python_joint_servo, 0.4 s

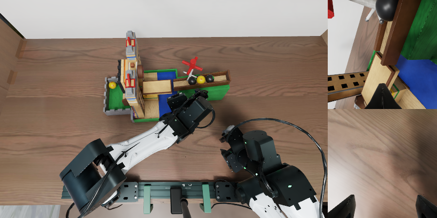R joints 22 34 34 -60 -1 -13, 156 -186 145, 46 19 -87, 53 -84 10, 57. L joints -53 100 61 -11 -45 30, 352 -7 159, 83 7 -55, -48 -38 -79, 0. Camera 60 37 806, 34 2 -94, 0 -100 -2
right.servo_j([0.381, 0.600, 0.600, -1.049, -0.014, -0.223])
right.gripper.move(0.057)
left.servo_j([-0.925, 1.749, 1.064, -0.191, -0.779, 0.532])
left.gripper.move(0.000)

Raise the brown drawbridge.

left.servo_j([-0.923, 1.880, 0.904, 0.099, -0.896, 0.799])
